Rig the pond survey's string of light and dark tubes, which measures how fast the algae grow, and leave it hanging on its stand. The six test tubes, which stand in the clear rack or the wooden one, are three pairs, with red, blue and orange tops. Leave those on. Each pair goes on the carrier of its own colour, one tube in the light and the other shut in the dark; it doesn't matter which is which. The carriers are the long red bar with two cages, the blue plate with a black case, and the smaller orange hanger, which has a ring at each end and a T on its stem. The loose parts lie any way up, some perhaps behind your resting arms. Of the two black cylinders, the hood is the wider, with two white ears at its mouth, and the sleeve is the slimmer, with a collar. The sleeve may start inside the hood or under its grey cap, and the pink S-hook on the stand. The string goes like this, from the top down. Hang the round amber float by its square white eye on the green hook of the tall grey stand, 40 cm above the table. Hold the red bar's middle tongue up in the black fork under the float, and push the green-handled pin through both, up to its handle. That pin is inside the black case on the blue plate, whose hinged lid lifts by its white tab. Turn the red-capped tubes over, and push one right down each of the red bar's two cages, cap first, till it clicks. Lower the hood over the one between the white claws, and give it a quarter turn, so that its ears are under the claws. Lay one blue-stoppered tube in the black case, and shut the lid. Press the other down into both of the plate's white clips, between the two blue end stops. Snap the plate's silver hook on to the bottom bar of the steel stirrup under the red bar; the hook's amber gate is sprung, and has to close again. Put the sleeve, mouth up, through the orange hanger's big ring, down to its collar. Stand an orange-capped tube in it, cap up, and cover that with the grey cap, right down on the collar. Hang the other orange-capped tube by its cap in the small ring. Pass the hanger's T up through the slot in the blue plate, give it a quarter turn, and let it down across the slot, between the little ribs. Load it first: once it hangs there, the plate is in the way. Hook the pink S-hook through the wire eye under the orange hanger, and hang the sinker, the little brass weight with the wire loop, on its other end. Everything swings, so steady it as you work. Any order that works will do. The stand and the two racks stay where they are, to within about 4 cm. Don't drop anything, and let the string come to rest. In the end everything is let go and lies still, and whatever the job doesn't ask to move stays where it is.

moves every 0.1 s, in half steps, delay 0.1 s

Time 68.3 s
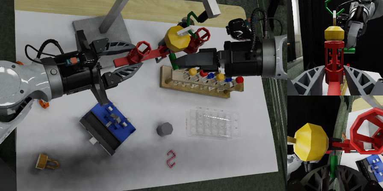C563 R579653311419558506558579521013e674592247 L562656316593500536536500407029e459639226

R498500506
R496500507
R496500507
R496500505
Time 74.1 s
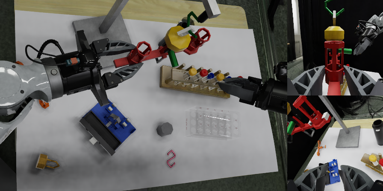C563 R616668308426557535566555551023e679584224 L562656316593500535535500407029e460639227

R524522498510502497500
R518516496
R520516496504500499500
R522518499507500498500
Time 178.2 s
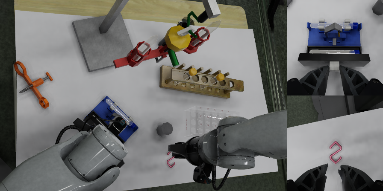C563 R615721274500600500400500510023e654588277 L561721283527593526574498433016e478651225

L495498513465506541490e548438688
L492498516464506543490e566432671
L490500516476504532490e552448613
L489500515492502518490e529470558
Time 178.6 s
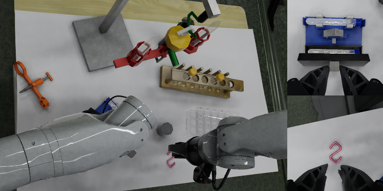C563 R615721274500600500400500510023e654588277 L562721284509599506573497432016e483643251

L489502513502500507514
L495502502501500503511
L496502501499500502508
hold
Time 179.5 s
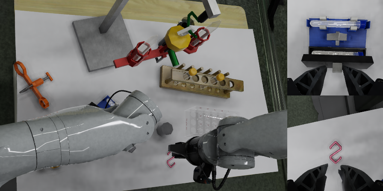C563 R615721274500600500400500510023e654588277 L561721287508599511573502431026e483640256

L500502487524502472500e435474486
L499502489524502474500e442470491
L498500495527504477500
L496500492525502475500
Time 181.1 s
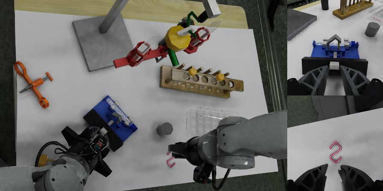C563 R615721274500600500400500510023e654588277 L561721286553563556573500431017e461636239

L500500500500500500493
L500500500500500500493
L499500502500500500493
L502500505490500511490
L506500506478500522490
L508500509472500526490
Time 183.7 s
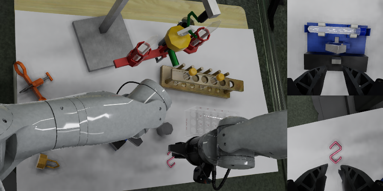C563 R615721274500600500400500510023e654588277 L565719289503600502573500431026e490634265

L504476506e495476520
Le499484515
hold
hold
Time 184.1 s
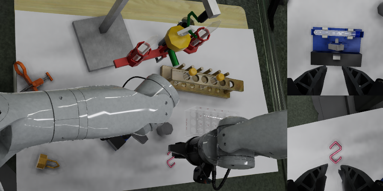C563 R615721274500600500400500510023e654588277 L565713290503600504572500431026e488630268

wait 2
L470502500494508506500
L439506505490518511500
L435506512492516512500e481448530
L432502513494514511500e477430537
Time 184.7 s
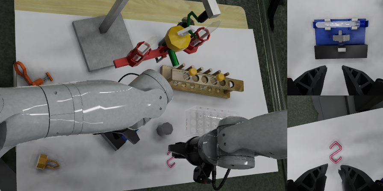C563 R615721274500600500400500510023e654588277 L559714290500600498567499426026e486627270

L425500517501516511500
L416500518502516511500
L449500508500510506500e485446518
L452500524500504506508e490454516
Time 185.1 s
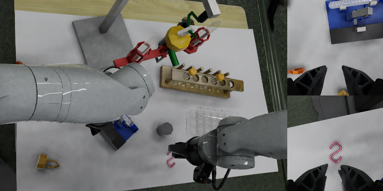C563 R615721274500600500400500510023e654588277 L545714292494600496559501419026e481615275

L443500536502504507508
L429502546502504507505
L457502528e500458513
L462502538500498506500e513464517
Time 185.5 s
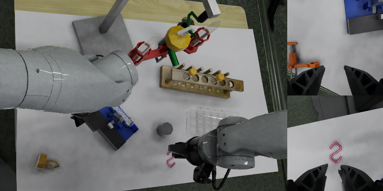C563 R615721274500600500400500510023e654588277 L536714297491600497557502418033e479607277

L459504552499498508500
L451506564501496511500
L467504541500496506500e523476514
L475502536500496506500
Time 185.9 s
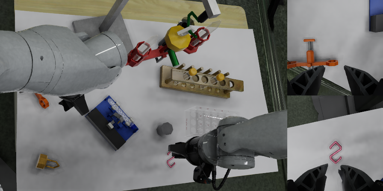C563 R615721274500600500400500510023e654588277 L529715306487599495558504419033e482603279

L475502536500496506500
L478504535501496504500
L483504526e532476513
L487504521499498504500e537470515
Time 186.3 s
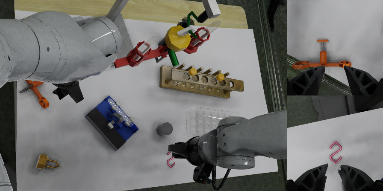C563 R615721274500600500400500510023e654588277 L525716312485599494560505420033e486600281

L481498523500498506500
L485500520
L489502515e525482508
L489502513501498503500e533478509
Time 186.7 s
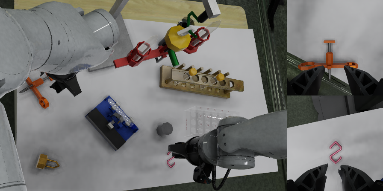C563 R615721274500600500400500510023e654588277 L523716315483598493561505421033e491597283

L483500518
L488500511
L496500505
Le518492504
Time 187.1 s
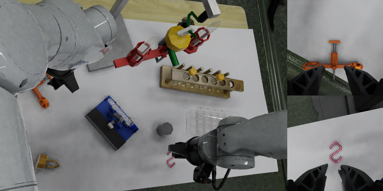C563 R615721274500600500400500510023e654588277 L521717317482598494562506421033e495594284

Le516492503
L494498504
L495500502
hold
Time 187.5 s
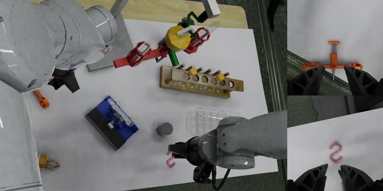C563 R615721274500600500400500510023e654588277 L522717318482598494561506421033e497594285

hold
L494524500
L490546499499500502500
L490554492e530534500
L492548493e530528500
L490532499
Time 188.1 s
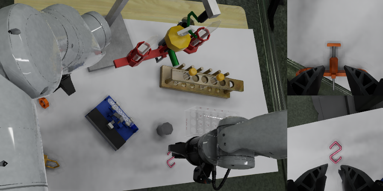C563 R615721274500600500400500510023e654588277 L521724317482598493561506421033e499598284

L493524496
L498514499
L497512497
L498506499e516498501
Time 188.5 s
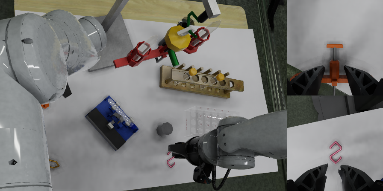C563 R615721274500600500400500510023e654588277 L519728317481598493562506421033e502601284

Le516496501
L497498503
hold
L500500500500500500466
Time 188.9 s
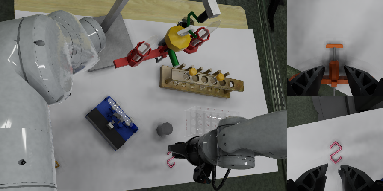C563 R615721274500600500400500510023e654588277 L519729317481598493561506421033e503601284

L500500500500500500466
L500500500500500500480
L500500500500500500484
L500500500500500500484
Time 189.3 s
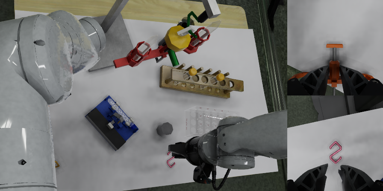C563 R615721274500600500400500510024e654588277 L519729317481598493561506421016e503600284

L500500500500500500484
L496484499
L490468499
L480470502
L477482500
L478490497
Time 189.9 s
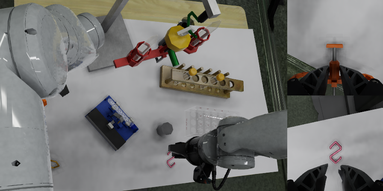C563 R615721274500600500400500510024e654588277 L517725317481598493562506421016e501596285

L480492497e503482503
L484494499e508482503
L481494500
L484494497
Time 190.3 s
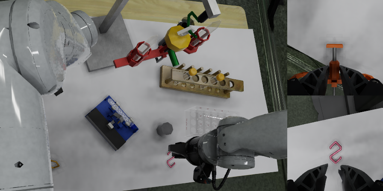C563 R615721274500600500400500510024e654588277 L513723317481598494561506421016e500593285

L484494497
L488496498
L494498500
hold
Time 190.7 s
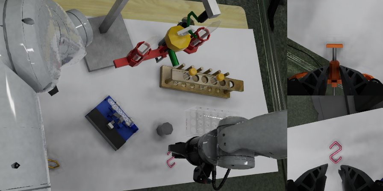C563 R615721274500600500400500510024e654588277 L511722316481598493561506421016e498591285

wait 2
L506502496498500495490e492502499
L528508486495496477490e472504497
L557508475494492456490e444506489
L581496468494492439490e420508481
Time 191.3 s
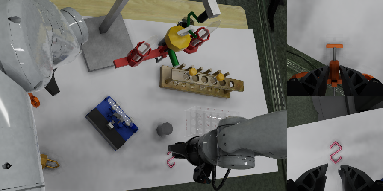C563 R615721274500600500400500510024e654588277 L513723315488599492562501422016e496591285

L597470470494494426490e404512471
L601438477496496418490e397512461
L589406486503500417490e397510450
L568382492510506421490e401508443
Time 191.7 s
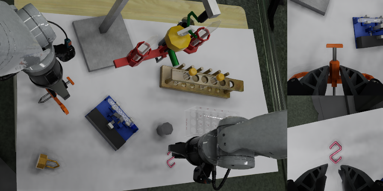C563 R615721274500600500400500510024e654588277 L533714310545588489553463424016e476593278

L543372491514510429490e411506438
L520382490518510443490e429506442
L506406489516510459490e447502452
L501442490510506476490e470502471
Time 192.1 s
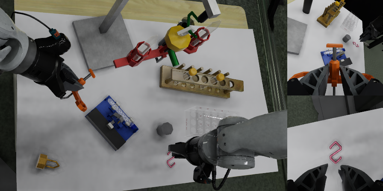C563 R615721274500600500400500510024e654588277 L541690308580560491527452416016e459594267

L501476498504502489490e487502487
L501494498
hold
hold
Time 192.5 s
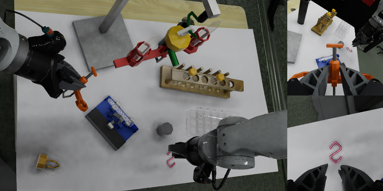C563 R615721274500600500400500510024e654588277 L540685307584554492522453414016e456595264

hold
L511498499503502497490e502506501
L534492499508506488490e506522502
L563482496515512474490e513544505
L583472492522516461490e520564503
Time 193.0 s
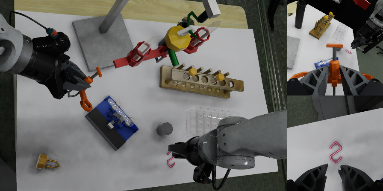C563 R615721274500600500400500510024e654588277 L545684307587549491516456412016e457598264

L587466485526518454490e525580496
L585464480528516450490e527590488
L573466478528512448490e531594479
L555472476529508451490e529592470
